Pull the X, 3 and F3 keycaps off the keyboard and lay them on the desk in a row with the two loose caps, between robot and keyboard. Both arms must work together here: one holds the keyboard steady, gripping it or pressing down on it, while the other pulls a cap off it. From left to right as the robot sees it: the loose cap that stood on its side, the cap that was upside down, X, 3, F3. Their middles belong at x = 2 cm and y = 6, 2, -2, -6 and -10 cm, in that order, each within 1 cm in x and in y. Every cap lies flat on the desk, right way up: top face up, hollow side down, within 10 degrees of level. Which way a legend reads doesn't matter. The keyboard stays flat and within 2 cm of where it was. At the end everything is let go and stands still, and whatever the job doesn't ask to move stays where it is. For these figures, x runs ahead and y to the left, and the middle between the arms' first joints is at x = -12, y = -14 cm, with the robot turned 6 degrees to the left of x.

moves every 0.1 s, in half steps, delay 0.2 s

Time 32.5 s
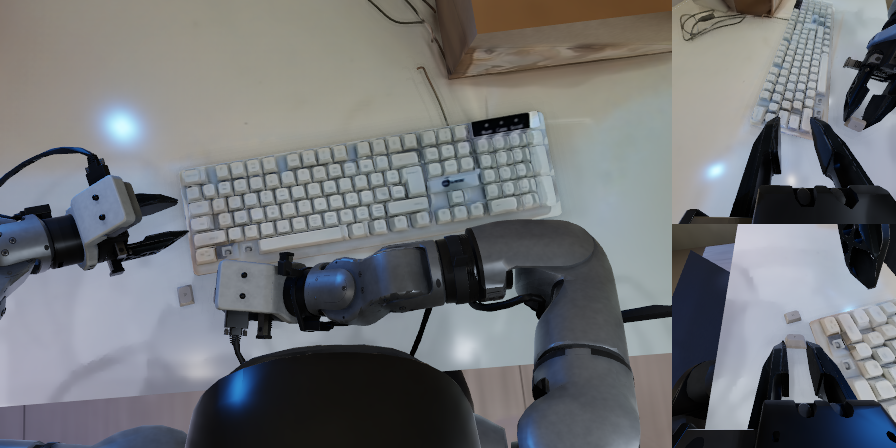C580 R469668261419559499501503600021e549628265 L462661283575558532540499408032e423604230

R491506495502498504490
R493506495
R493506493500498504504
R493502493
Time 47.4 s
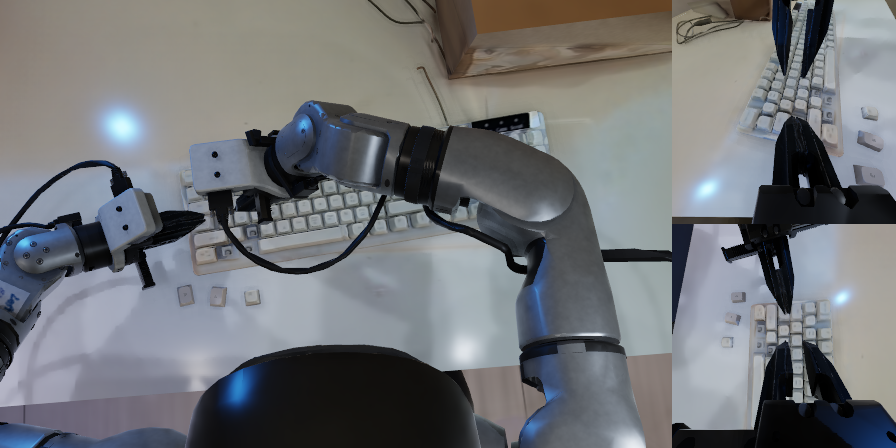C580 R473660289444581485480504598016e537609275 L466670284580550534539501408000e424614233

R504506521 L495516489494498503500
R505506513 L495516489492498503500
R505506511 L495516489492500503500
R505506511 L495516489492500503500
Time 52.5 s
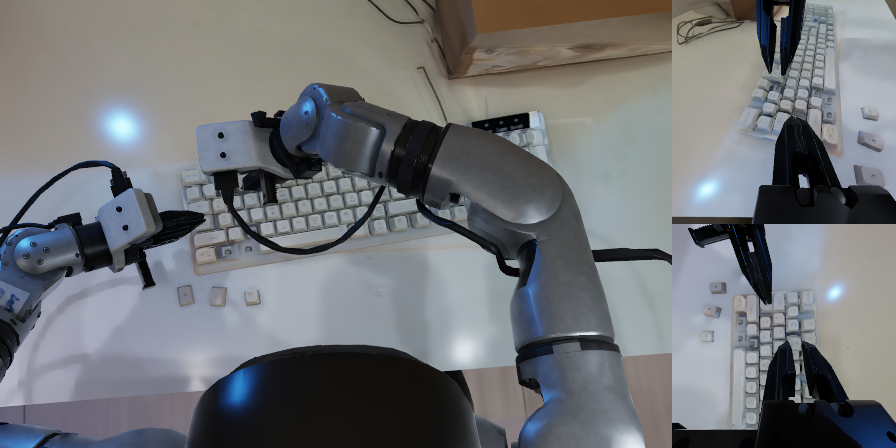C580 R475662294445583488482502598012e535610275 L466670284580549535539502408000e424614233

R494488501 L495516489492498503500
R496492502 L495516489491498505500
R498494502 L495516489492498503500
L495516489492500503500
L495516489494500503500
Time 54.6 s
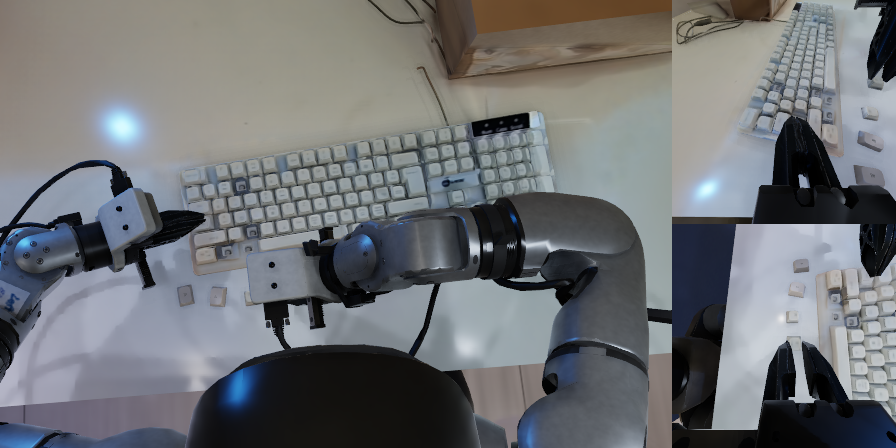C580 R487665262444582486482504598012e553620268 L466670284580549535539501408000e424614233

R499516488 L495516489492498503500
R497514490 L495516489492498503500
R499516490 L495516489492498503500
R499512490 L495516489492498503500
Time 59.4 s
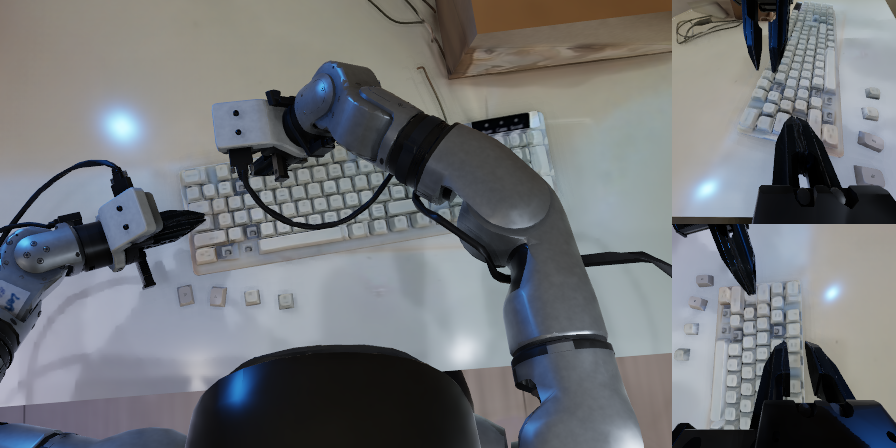C580 R477664300443581486481503598019e534613274 L466670284580550535539501408000e424614233

R503500506 L495516489492498503500
R503500506 L495516489492500503500
R505500507 L495516489492500503500
R502498504 L495516489492500503500
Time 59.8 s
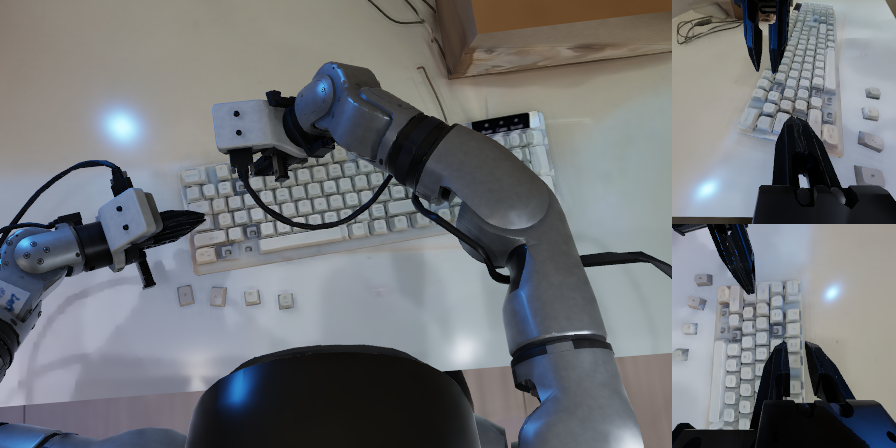C580 R477664300443581486481503598019e534613274 L466670284580549535539502408000e424614233

R502498504 L495516489492498503500
R502498504 L495516489494498503500
L495516489492500503500
L495516489492500503500
L495516489492500503500
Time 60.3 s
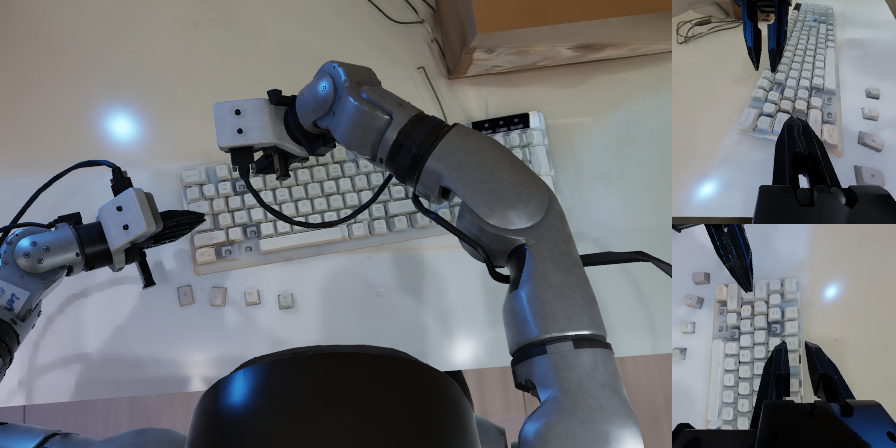C580 R477664300443581487481503598019e533613274 L466670284580549535539501408000e425614233

L495516489492498503500
L493516489494498503500
L495516489494498503500
R502500502 L495516489492498503500
R502502500 L495516489492500503500
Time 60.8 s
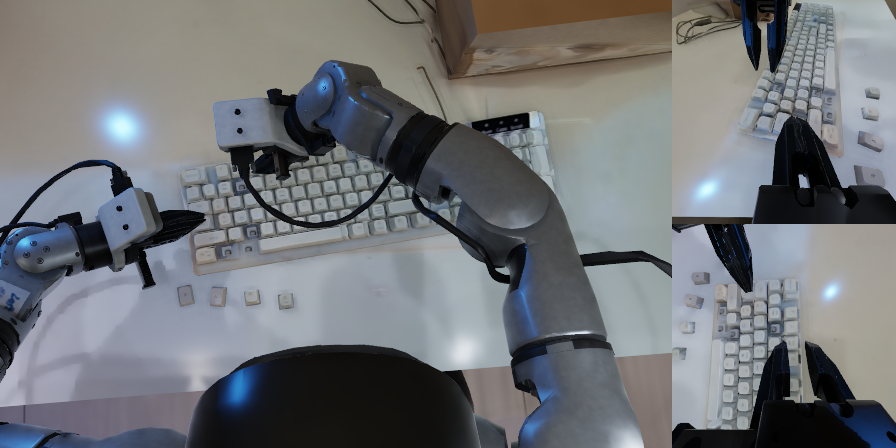C580 R478664301443581487481503598019e533613274 L466670284580549535539501408000e425615233

R500506498 L495516489491500505500
R501508494 L495516489491500505500
R501512492 L495516489492498503500
R499512492 L495516489494498503500
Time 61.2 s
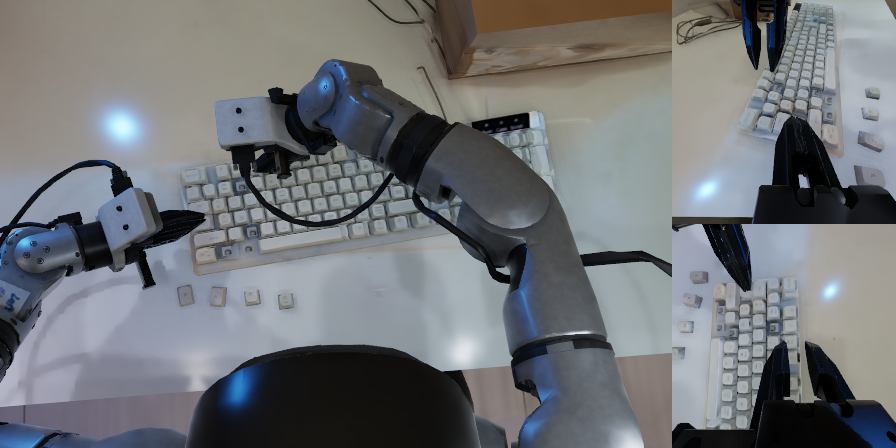C580 R478664301443581487482503598019e534613274 L466670284580550535539501408000e425615233

R499512492 L495516489494498503500
R499508494 L495516489492500503500
R499506494 L495516489492500503500
R499506494 L493516489492500503500
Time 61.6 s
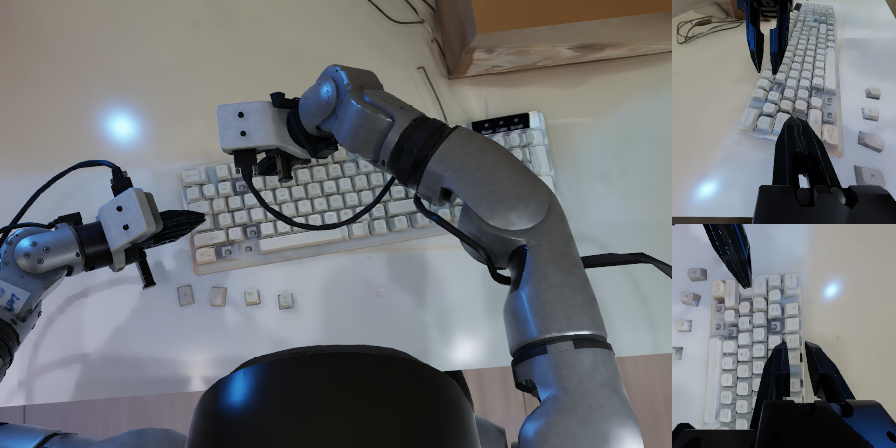C580 R478666300443581487482503598019e534613274 L466670284580549535539501408000e425614233

R499506494 L495516489494498503500
R499506494500498498481 L495516489494498503500
R499506494500498498481 L495516489492498503500
R498504498500500498487 L495516489491500505500
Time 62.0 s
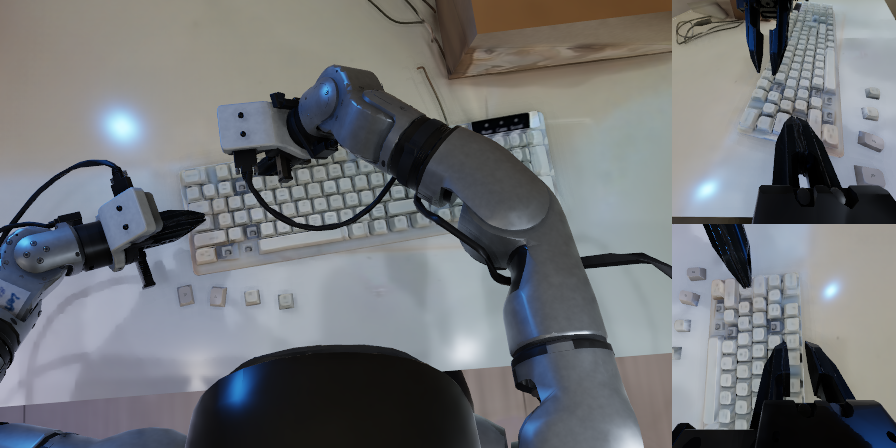C580 R478666300443581487481503598016e534613274 L466670284580549535539501408000e425615233

R498504498500500500487 L495516489491500505500
R500504498500500500487 L495516489492500503500
R498498498 L493516487494498503500
R498492500 L493516489494498503500
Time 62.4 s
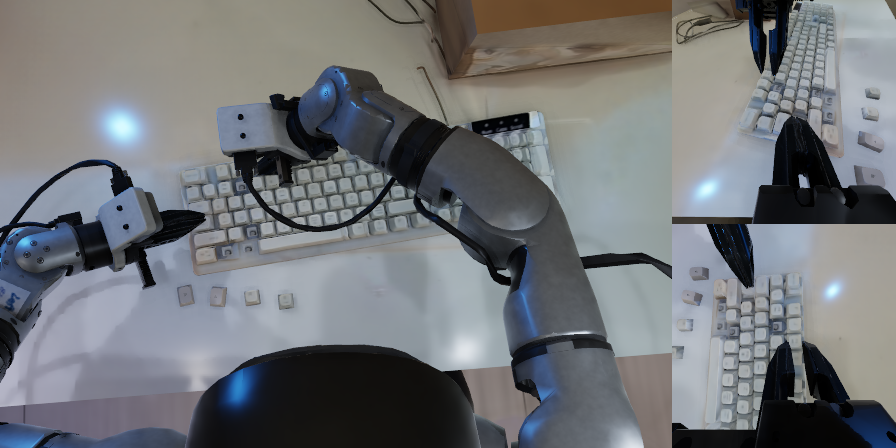C580 R478666300443581486481503598014e534613274 L466670284580550534539501408000e425614233

R498488500 L495516489494500503500
R498482500 L495516487491500505500
R500470500 L493516487491500505500
R500460502 L495516487492500503500
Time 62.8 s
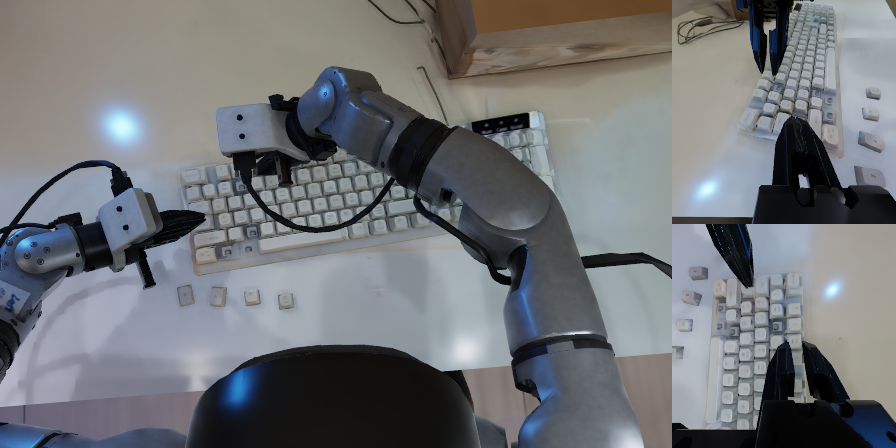C580 R478666300444582487481503598014e534613274 L466670284580549535539502408000e424615233

R500462502 L495516487492500503500
R496476500 L493516489492500503500
R494484499 L493516489492500503500
R496488502 L493516489492500503500
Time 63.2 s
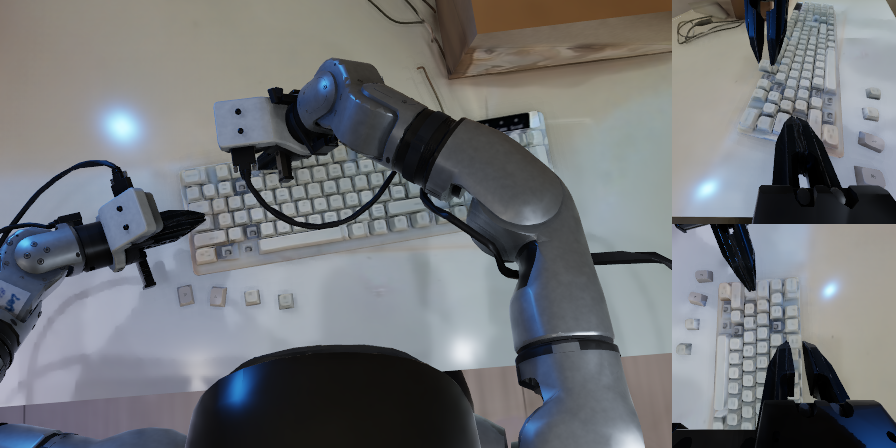C580 R479662300445583488481502598014e535611274 L466670284580550535539502408000e424614233

R496488502 L493516489494498503500
R496488502 L493516489494498503500
R496488502 L495516489492498503500
R498492502 L495516489491500505500
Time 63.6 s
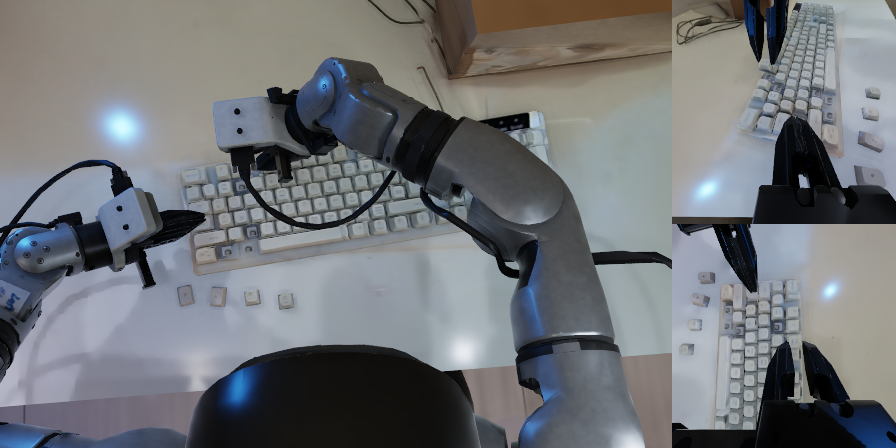C580 R478661300445582488481502598014e535611275 L466670284580549535539502408000e425615233

R500494500 L495516487491500505500
L495516487492500503500
L495516487492500503500
L493516489494500503500
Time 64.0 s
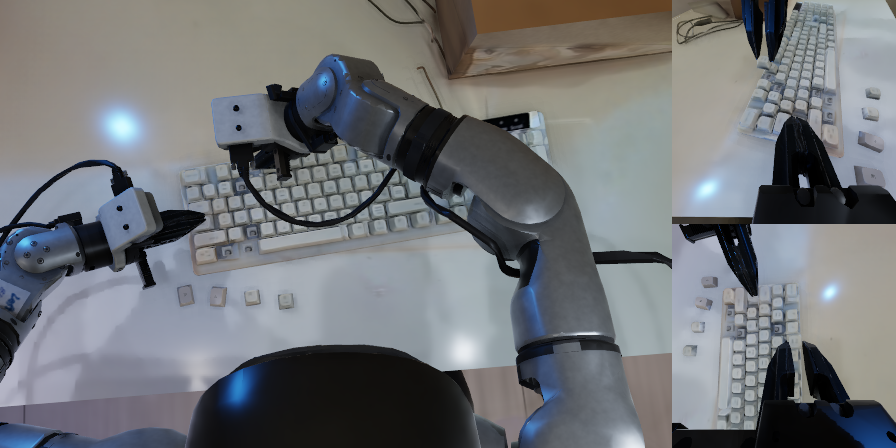C580 R478660300444582487481502598014e536610275 L466670284580550535539501408000e424614233

L495516489492500503500
L493516489492500503500
R505496489 L493504489492498503500
R511492477 L493494489494498503500
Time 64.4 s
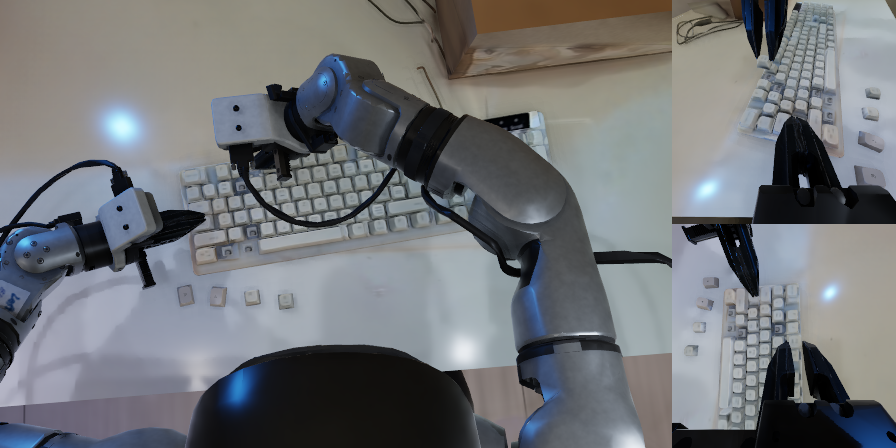C580 R478660300444582487481502598014e536610275 L466670284580550535539501408000e424614233

R522490448 L493480489494500503540
R529492423 L497470494496500502540
R541494394 L486450498498500498534
R543496374 L479428504505502495514
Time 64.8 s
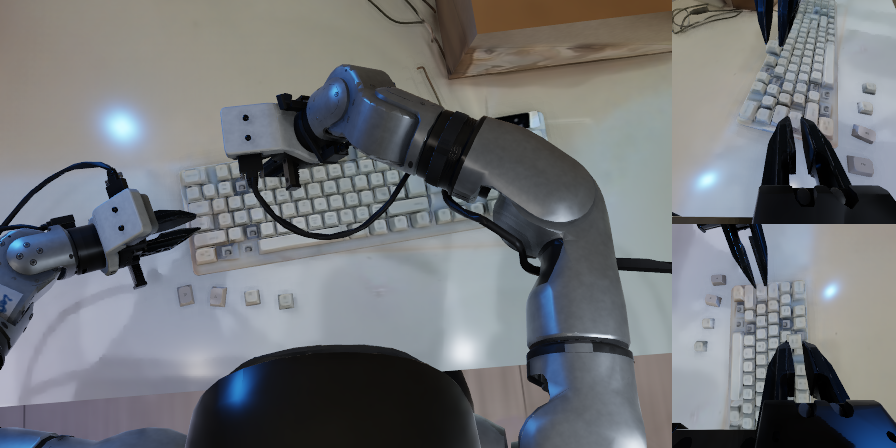C580 R482658296444582488482502598014e543610274 L464670282577555533540499408020e424611232

R546508371 L451430506507502495500
R543518376 L433438506507502495500
R536524400e543546461 L437452509509502495500
R530526417e533546462 L443464507508500497500
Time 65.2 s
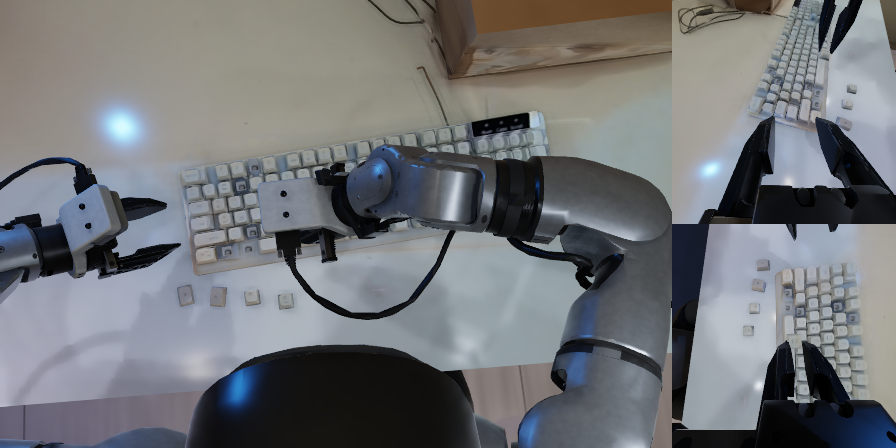C580 R491659276444582488482503598014e556612270 L458662281577556531540496408043e423606230

R521530444 L469474508508500497500
R517532462 L487480509508500497500
R509528475 L499484508506502497500
R504522482 L501486506506502497500
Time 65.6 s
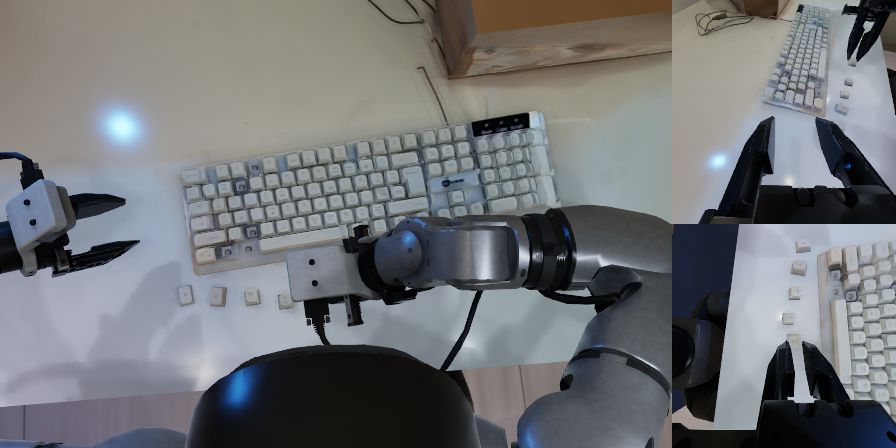C580 R496664263444582486481504598013e563619264 L449659281577555532540496409043e423606230

R501516490 L501486508506502499500
R503516492 L501484508508500499500
R503518494 L501488506
R503518492 L502492504
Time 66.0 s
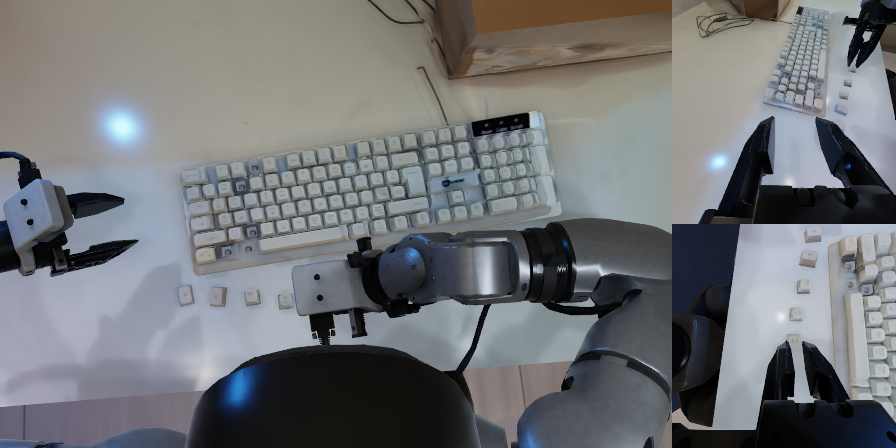C580 R497667260443581486481503598013e564620263 L449658281578554532540496408043e423606230

R503514492 L500496502
R499510490
R501508492
R501506492
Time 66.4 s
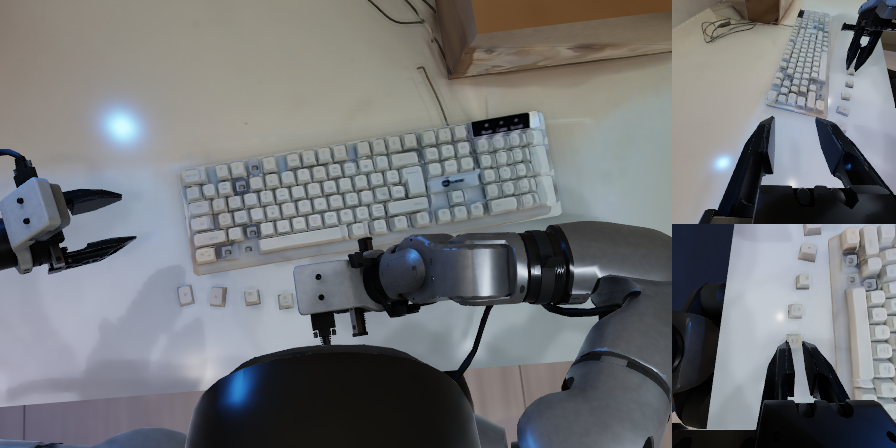C580 R497669261443582487481502598013e564621262 L449657282578553533540498408043e423605230

R501506490
R501506490
R501504494
R498502496
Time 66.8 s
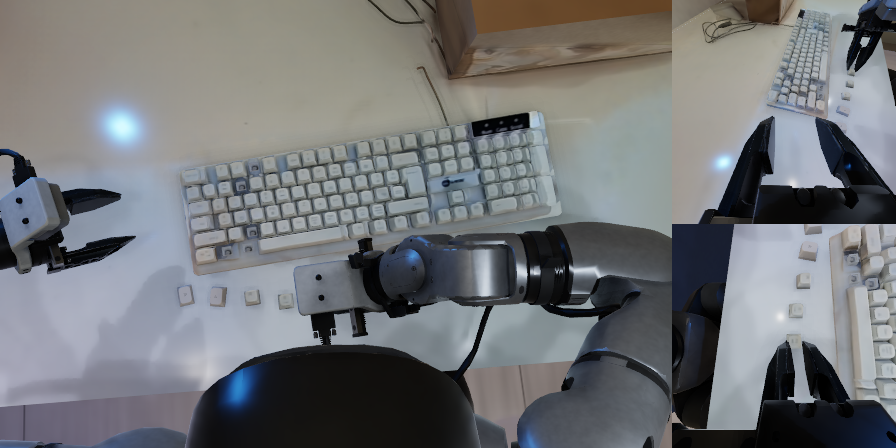C580 R497669261444582487481503598013e564621262 L448657282578553533540499408043e423605230

R498502496
hold
hold
hold
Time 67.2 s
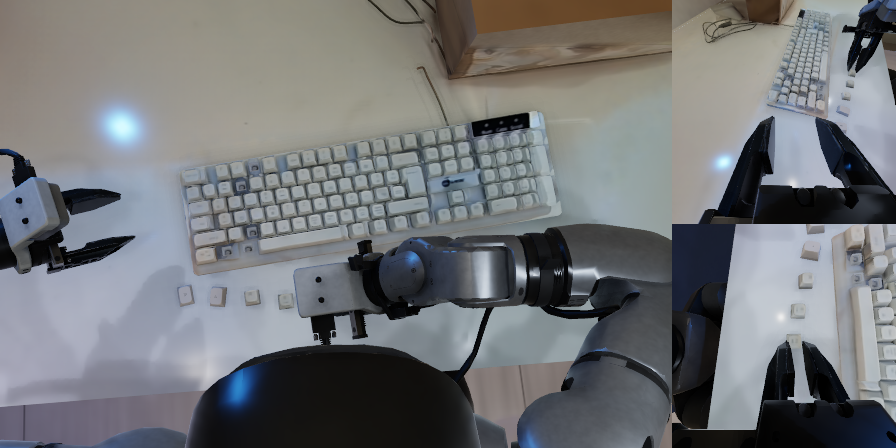C580 R497669260443581487481503598013e564621262 L448657282578553533540499408043e423605230

R502500498500500498514
R502500500500500498511
R502500498500500498508
R496498500
R496498500
hold
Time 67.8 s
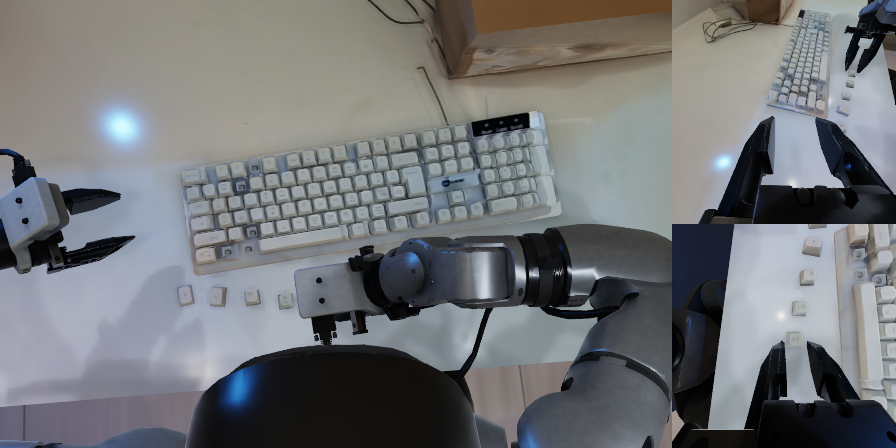C580 R498670260444582487481503598024e564622262 L448657282578553533540499408043e423605230

R500488502
R502478502
R511466505500500502521
R525464511498502500521
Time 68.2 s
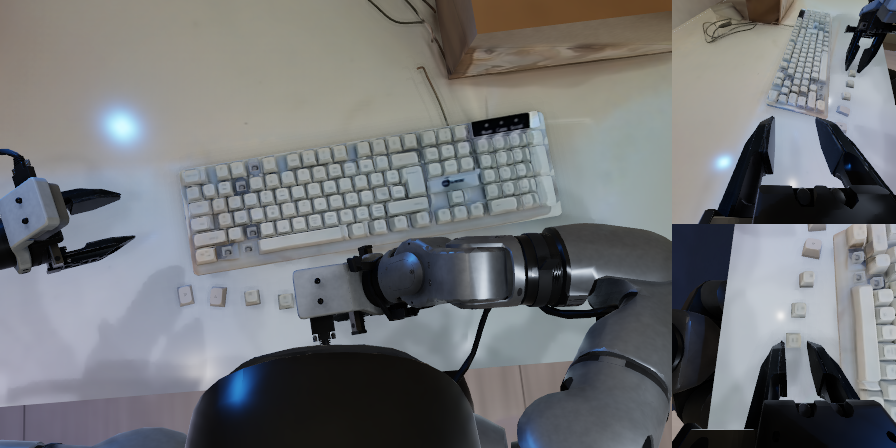C580 R497670260444582487481502598024e563622262 L448657282578553533540499408043e423605230

R544454519498500502511
R557446525
R561442527
R551440524
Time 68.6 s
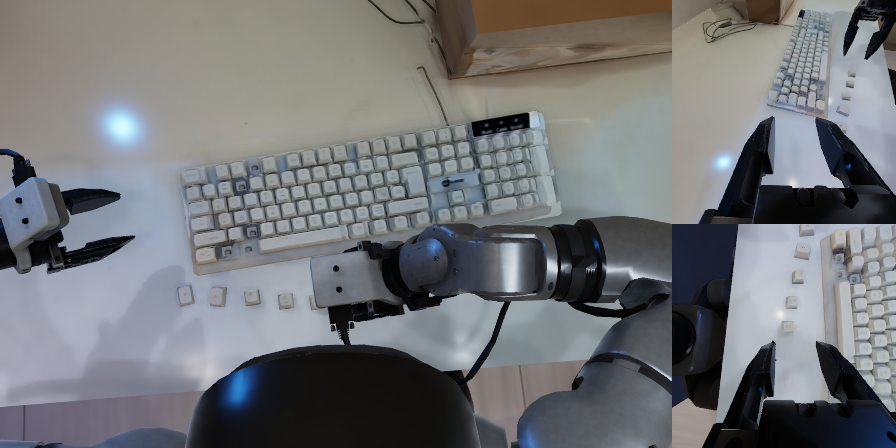C580 R504663263445583488482503598044e569615261 L448657282578553533540499408043e423605230

R538452521
R528462515
R513478512
R507490511
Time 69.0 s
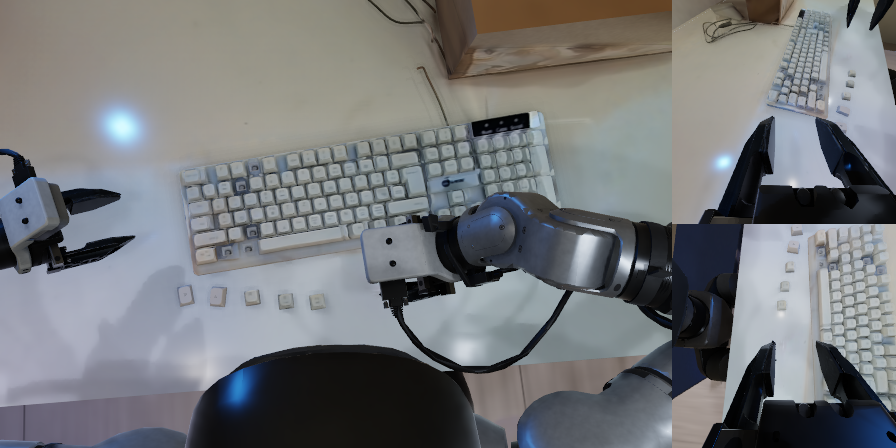C580 R514654267444582486481504598044e577604255 L448657282578553533540499408043e423605230

R501498508
R501498508
R503500508
R503500508
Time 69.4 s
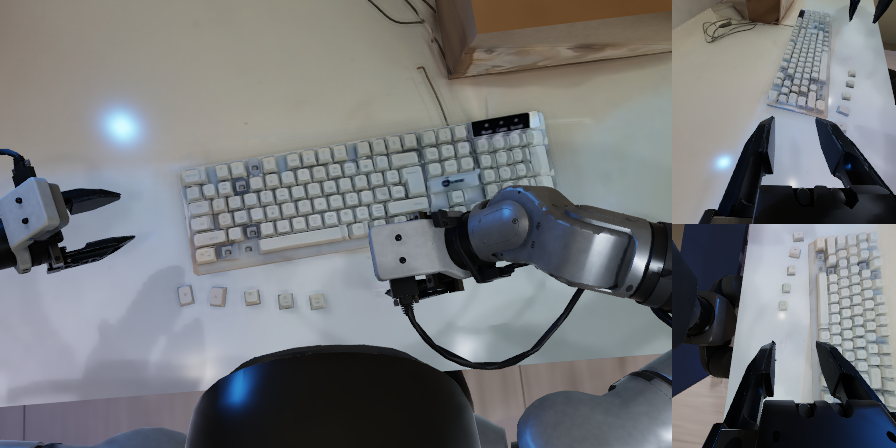C580 R515652267443581485480504598044e579602254 L448657282578553533540499408043e423605230

R501500508
R502500504
hold
hold
hold
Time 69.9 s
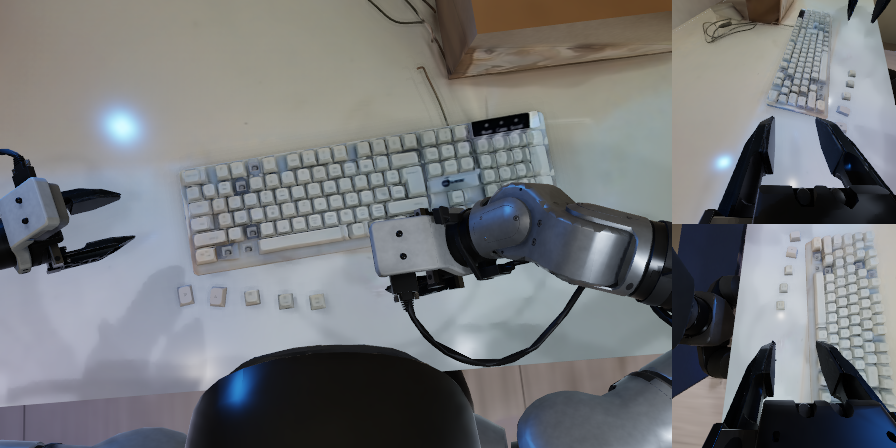C580 R515652268443581486481503598044e579602254 L448657282578553533540499408043e423605230

hold
hold
hold
hold
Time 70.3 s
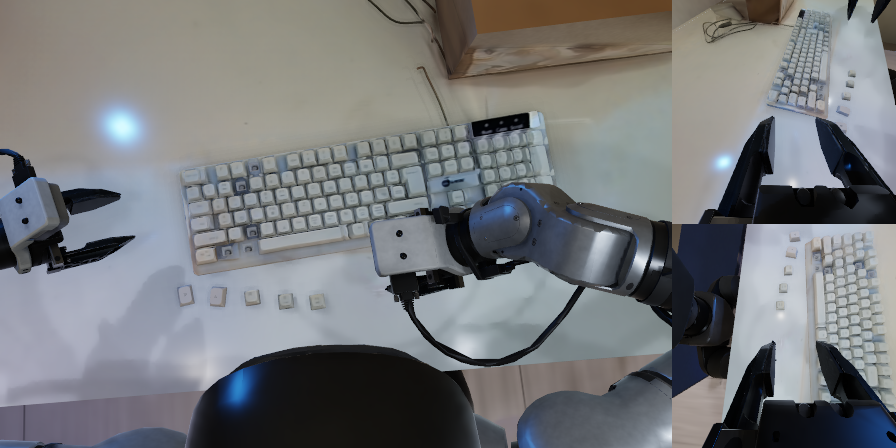C580 R515652268443581486481503598044e579602254 L448657282578553533540499408043e423605230

hold
hold
hold
hold
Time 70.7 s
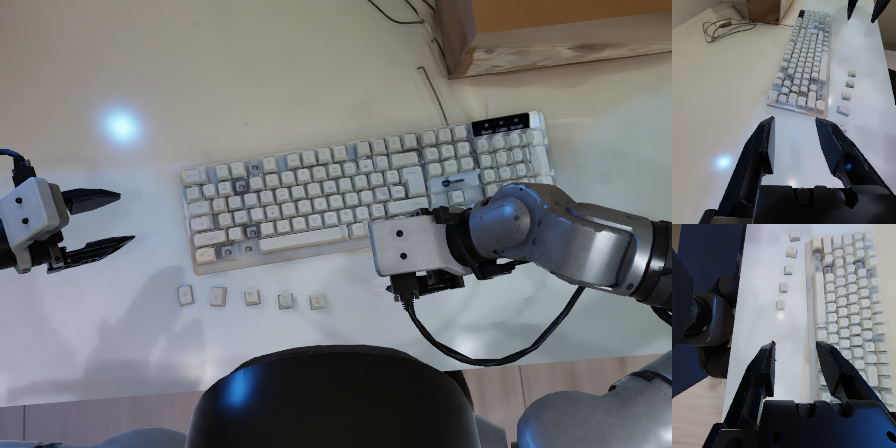C580 R515652268443581486481503598044e579602254 L448657282578553533540499408043e423605230

hold
hold
hold
hold
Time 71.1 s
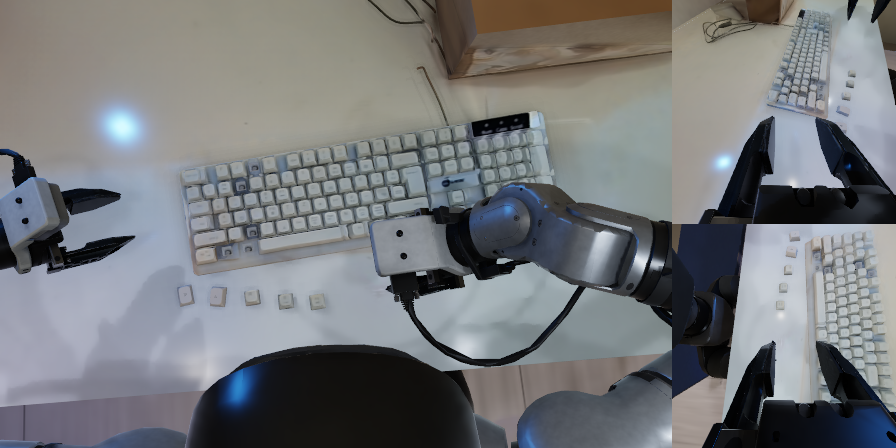C580 R515652268443581486481503598044e579602254 L448657282578553533540499408043e423605230

done
